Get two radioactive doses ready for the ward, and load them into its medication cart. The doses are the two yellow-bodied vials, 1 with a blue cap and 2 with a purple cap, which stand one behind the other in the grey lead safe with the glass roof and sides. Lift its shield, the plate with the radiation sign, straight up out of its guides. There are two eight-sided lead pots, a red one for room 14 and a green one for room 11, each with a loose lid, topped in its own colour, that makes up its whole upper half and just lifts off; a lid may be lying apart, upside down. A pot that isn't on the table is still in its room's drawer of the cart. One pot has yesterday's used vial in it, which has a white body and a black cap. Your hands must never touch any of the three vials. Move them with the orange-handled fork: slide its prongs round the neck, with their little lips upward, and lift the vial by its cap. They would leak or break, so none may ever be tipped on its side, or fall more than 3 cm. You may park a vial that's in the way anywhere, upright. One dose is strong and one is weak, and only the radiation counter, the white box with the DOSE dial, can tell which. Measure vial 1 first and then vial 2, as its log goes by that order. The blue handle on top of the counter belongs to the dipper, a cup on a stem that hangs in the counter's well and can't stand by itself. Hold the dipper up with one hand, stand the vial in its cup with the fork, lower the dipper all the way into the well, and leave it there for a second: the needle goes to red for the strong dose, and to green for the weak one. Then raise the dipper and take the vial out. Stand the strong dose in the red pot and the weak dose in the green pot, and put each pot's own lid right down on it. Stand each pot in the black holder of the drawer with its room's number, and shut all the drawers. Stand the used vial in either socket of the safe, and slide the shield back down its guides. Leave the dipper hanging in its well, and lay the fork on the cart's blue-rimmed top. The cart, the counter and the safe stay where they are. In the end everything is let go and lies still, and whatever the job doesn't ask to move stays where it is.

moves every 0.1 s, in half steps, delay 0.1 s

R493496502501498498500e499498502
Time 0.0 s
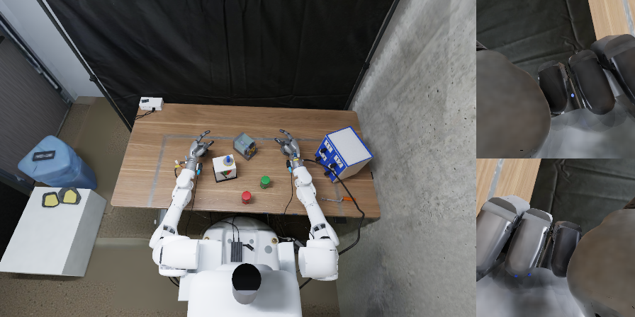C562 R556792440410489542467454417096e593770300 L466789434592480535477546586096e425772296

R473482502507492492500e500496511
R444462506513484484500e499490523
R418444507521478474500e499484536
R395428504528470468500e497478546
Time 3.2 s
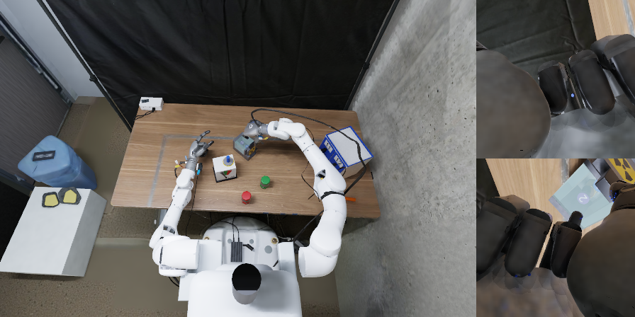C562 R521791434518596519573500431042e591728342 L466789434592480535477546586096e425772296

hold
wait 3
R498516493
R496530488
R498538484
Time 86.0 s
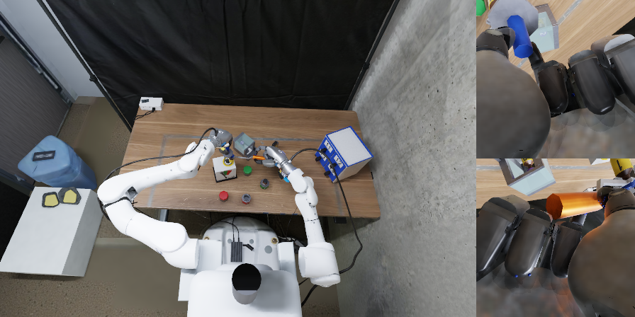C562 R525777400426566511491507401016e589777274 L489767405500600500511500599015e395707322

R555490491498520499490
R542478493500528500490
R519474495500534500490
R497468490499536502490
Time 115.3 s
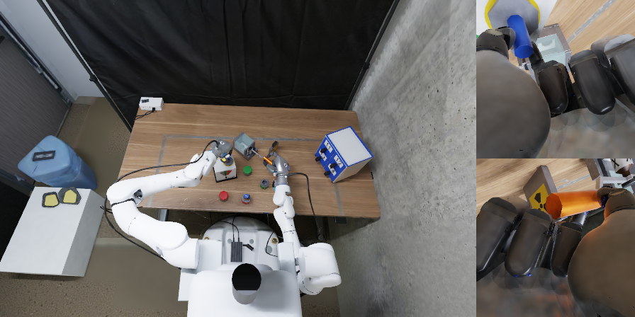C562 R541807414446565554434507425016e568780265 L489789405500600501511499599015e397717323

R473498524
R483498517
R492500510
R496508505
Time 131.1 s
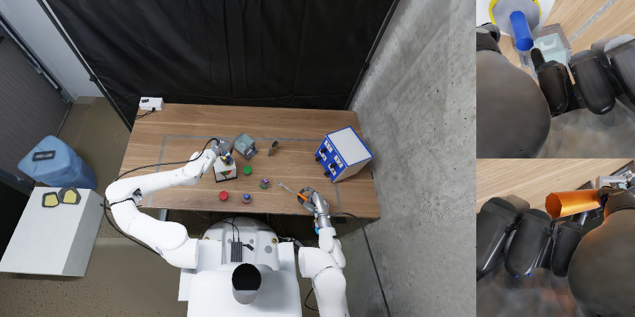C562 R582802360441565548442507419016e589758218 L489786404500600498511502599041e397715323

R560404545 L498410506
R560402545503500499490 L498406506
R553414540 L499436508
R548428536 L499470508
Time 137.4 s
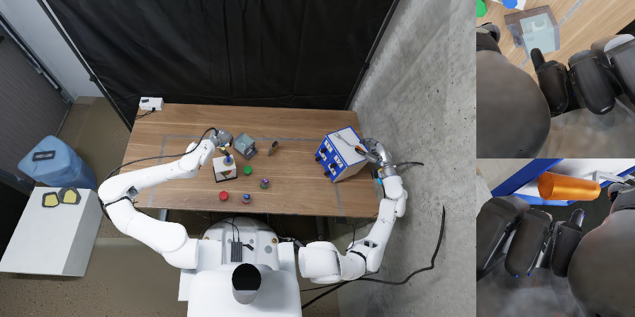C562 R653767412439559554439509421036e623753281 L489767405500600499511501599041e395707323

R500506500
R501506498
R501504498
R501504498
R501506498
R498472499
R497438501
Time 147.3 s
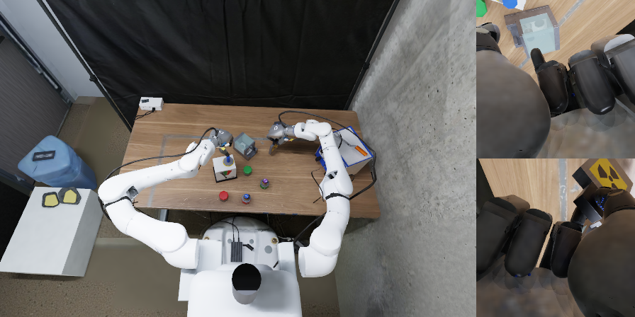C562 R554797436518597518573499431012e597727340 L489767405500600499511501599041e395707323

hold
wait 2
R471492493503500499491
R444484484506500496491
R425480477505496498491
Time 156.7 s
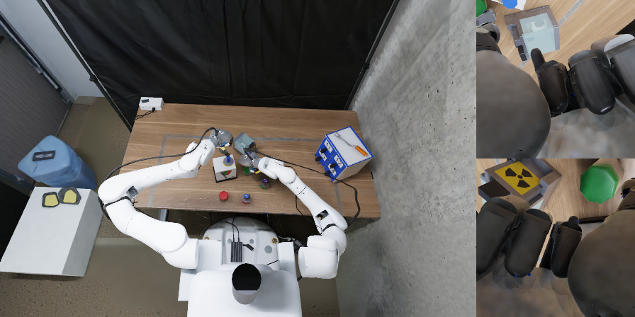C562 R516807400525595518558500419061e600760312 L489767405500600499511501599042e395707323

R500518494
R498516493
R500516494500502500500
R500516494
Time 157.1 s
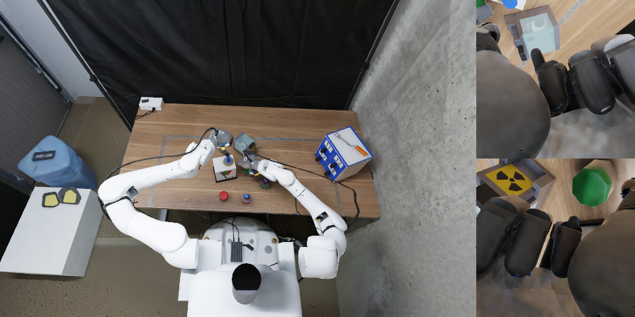C562 R516811399526595518558500418061e599761310 L489767405500600499511501599042e395707323

R500510496
R499504497
hold
hold
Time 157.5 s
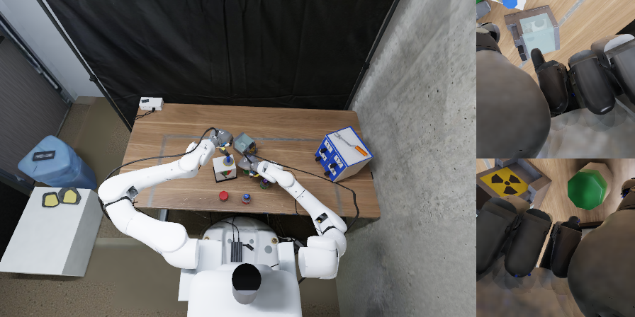C562 R516812398526595518557500418061e599762309 L489767405500600499511501599042e395707323

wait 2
R502512518
R504522529
R507526533
R505518526
R501518513
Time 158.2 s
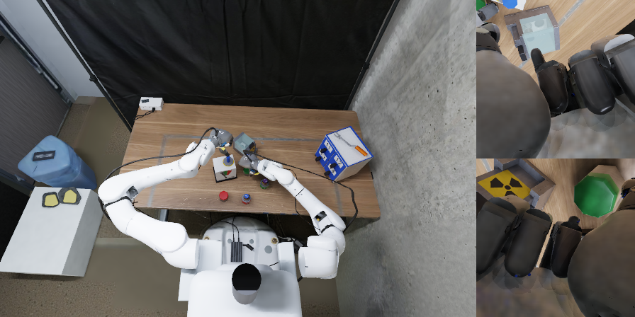C562 R517816402526595518557500418061e598762311 L489767405500600499511501599042e395707323

R500518504
R501520498
R501518498
R501518498
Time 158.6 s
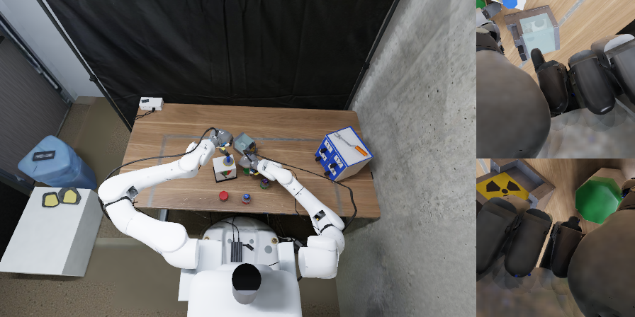C562 R517819404526595518557500418061e597762311 L489767405500600499511501599042e395707323

R500518500
R502516501
R503510499
R501506498
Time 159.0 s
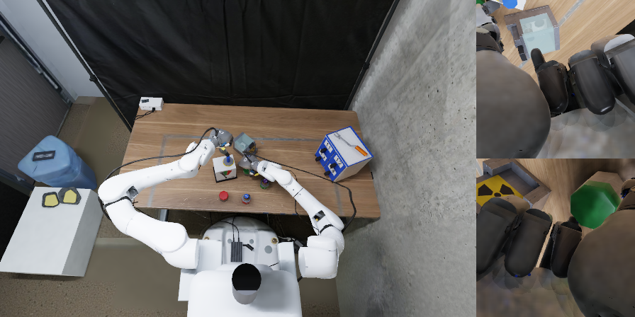C562 R517822404526595518557500418061e597762311 L489767405500600499511501599042e395707323

hold
hold
R502502501500502500460
R502500501500502500460
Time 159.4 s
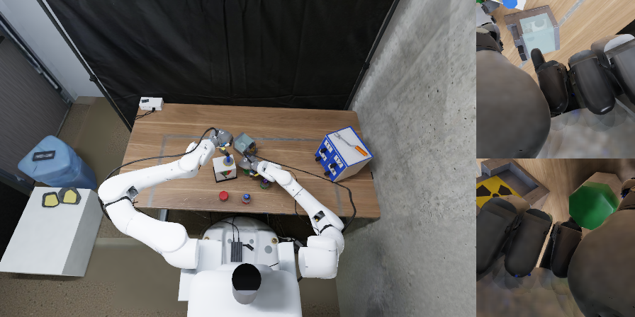C562 R517822404526595518557500418053e597762311 L489767405500600499511501599042e395707323

R500500500500500500460
R500500500500500500460
R500500500500500500460
hold
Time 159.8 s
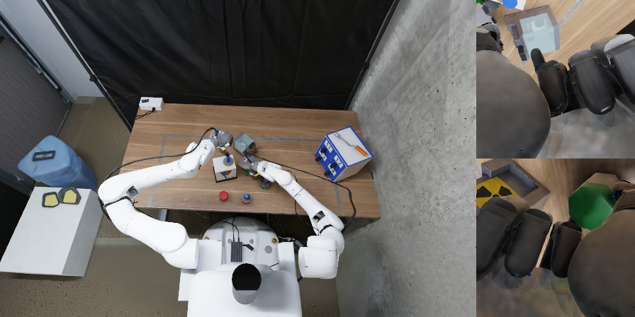C562 R517822404526595518557500418046e597762311 L489767405500600499511501599042e395707323

hold
R500488500
R500474500
R499458502
R500448504
R502464507
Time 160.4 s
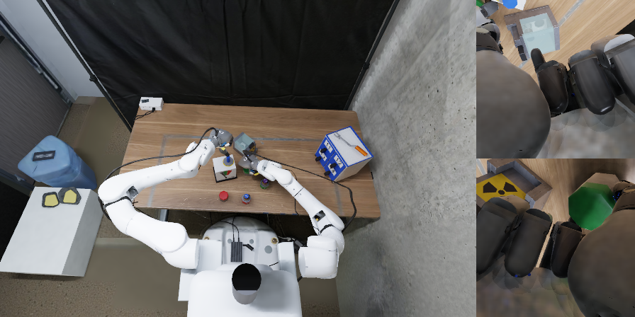C562 R517818403526595517557499418046e597762311 L489767405500600499511501599042e395707323

R500482506
R501494503
R501496503
R501496503
R501496503
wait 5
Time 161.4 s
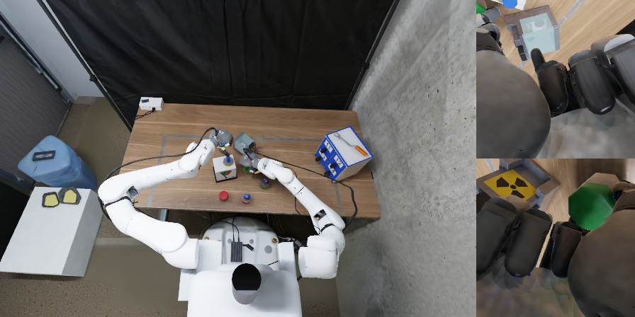C562 R517815404526595518557500418046e598761312 L489767405500600499511501599042e395707323

R520458488
R539416477498498499490
R557422475
R564450473503498499490
R564474467
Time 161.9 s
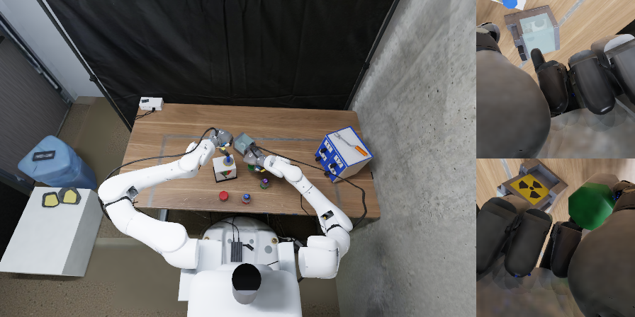C562 R524802399525595517558500418046e605758310 L489767405500600499511501599042e395707323

R546486475
R541496477499500497490
R537502476
R536502480
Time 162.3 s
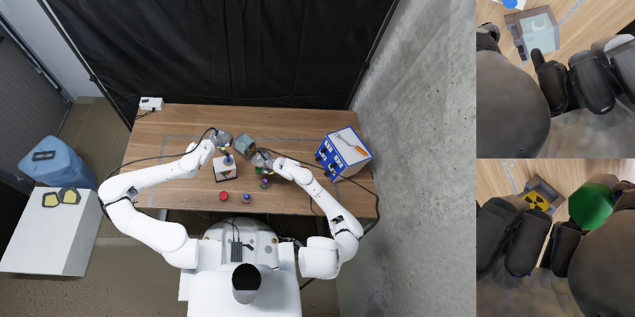C562 R533798394525595517558499419046e613755305 L489767405500600499511501599042e395707323

R528502483498498499490
R523502485
R521502489
R517502489
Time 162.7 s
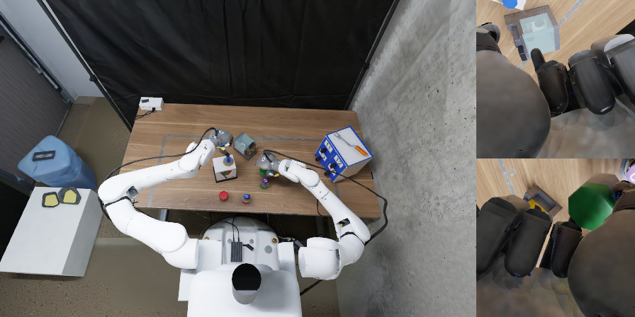C562 R538798391526595517559498419046e617752301 L489767405500600499511501599042e395707323

R513504490
R513504490
R513502490
R512502492
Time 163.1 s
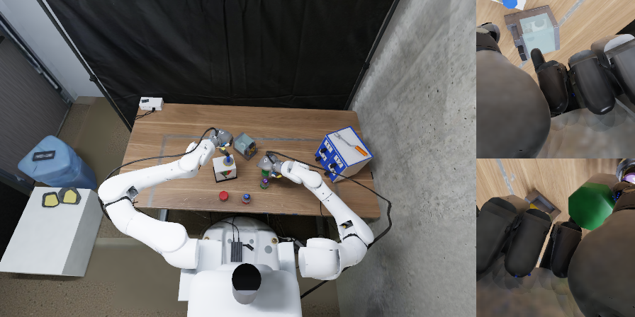C562 R541798390526595517559498419046e619751299 L489767405500600499511501599042e395707323

R506502496
R501502498
R499502497
hold
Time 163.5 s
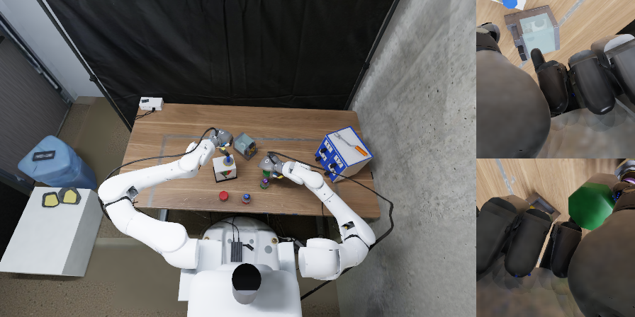C562 R542798389526595517559498419046e620751298 L489767405500600499511501599042e395707323

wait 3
R497518486
R495532474
R495538468501500498490
R496534473
R497530481
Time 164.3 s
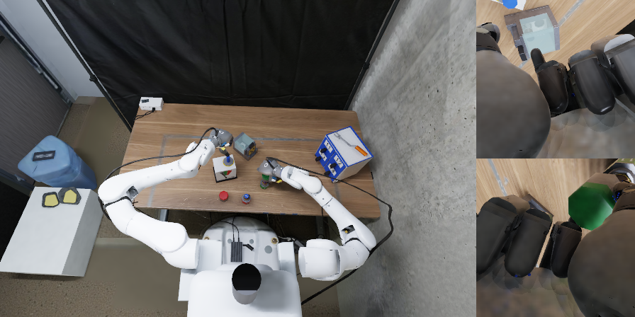C562 R541803385526595518559499419046e620752294 L489767405500600499511501599042e395707323

R499526491
R501522498
R502520501
R500518500
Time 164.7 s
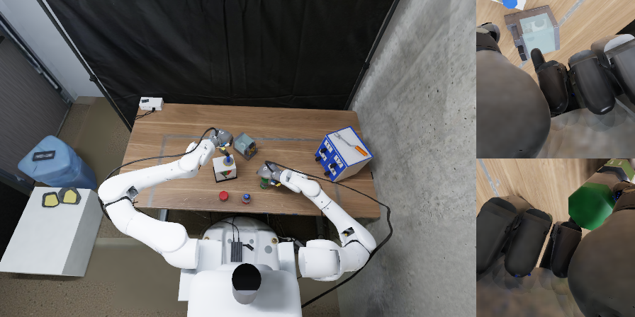C562 R541807384526595518559499419046e620753292 L489767405500600499511501599042e395707323

R500518500
R498518499
R500512500
R499506497
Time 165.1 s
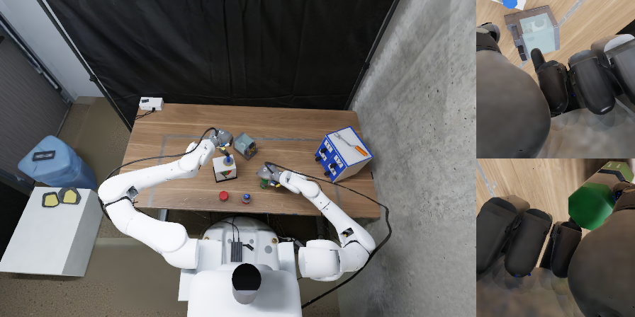C562 R541810384526595518559499419046e620754292 L489767405500600499511501599042e395707323

R500502500
hold
R499506502
R499512502
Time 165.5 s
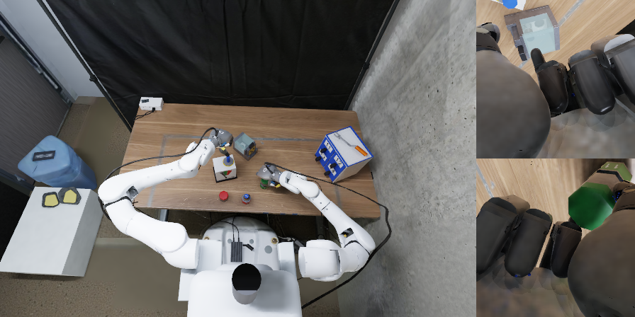C562 R541811384526595518559498419046e620754292 L489767405500600499511501599042e395707323

R500510500
R501512498
R500514500
R501512498
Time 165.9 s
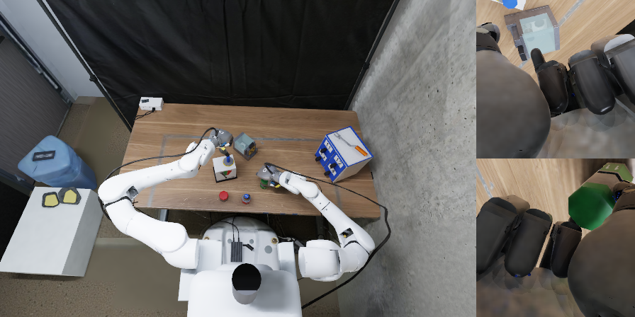C562 R541812384526595518559499419046e619754292 L489767405500600499511501599042e395707323

R499506497
hold
hold
hold
R500502500500500500521
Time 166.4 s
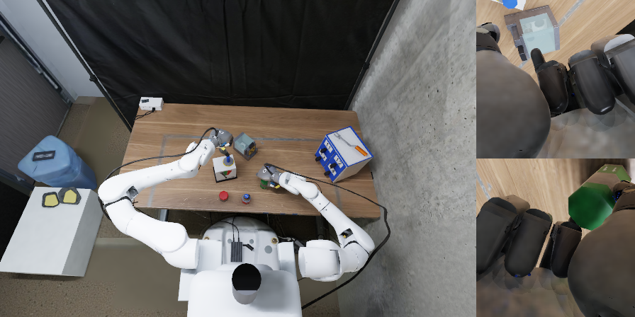C562 R541813384526595518559499419046e619755291 L489767405500600499511501599042e395707323

R500502500500500500521
R500502500498502499519
hold
hold
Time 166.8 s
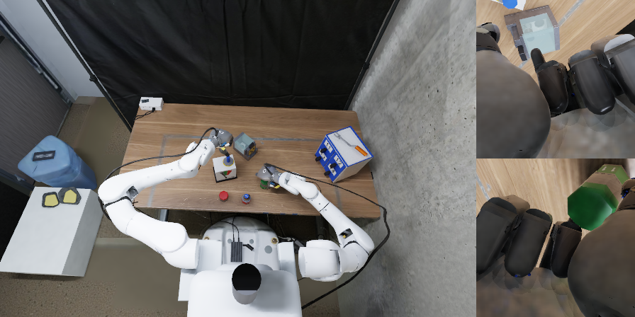C562 R540814384527595517559498419061e619755291 L489767405500600499511501599042e395707323

hold
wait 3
R496464499
R491430496
R464436494502502505500
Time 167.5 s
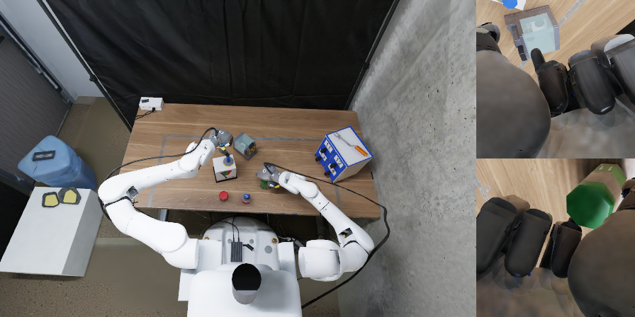C562 R540813383527595515558496419062e619755292 L489767405500600499511501599042e395707323

R442466488502504507500
R426488475496504509500
R445492481497502507500
R445494483500502506500
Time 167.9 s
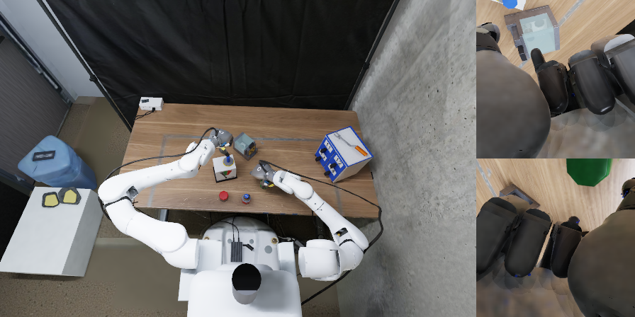C562 R530804380523596514556498417062e615758294 L489767405500600499511501599042e395707323

R439498480498506506500
R420498469496504509500
R440496479497502507500
R440498477497502507500
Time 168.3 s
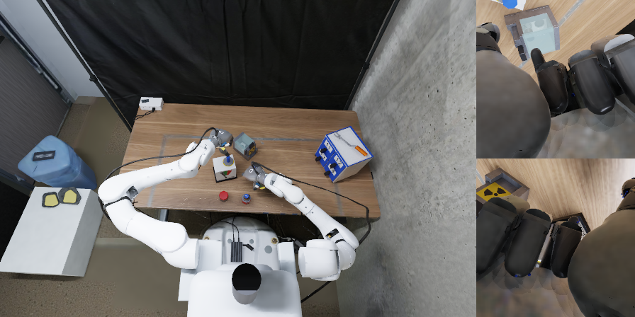C562 R519804377520597511552499415062e608764294 L489767405500600499511501599042e395707323

R435500479497506507500
R422498469496504511500
R441498475496502509500
R445504476495504507500
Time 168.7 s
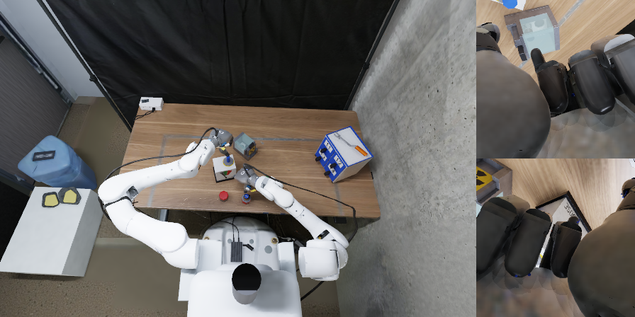C562 R509804373516598509549500413062e601768294 L489767405500600499511501599042e395707323

R438510478495506509500
R425514471494506510500
R445512476495504509500
R455516478495504509500e478510491
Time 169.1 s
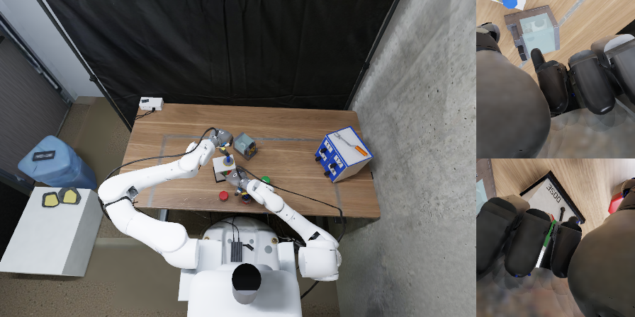C562 R498805370511599506546500411062e592773293 L489767405500600499511501599042e395707323

R466520487496506509500
R469524486495506507500
R475520488496504505500
R478516489498504506500
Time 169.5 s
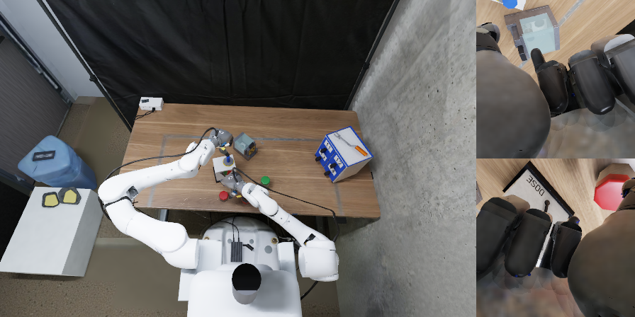C562 R490809367505600502542500409062e588775291 L489767405500600499511501599042e395707323

R484512492
R487512490497502503500
R486510492
R487510495499502504500
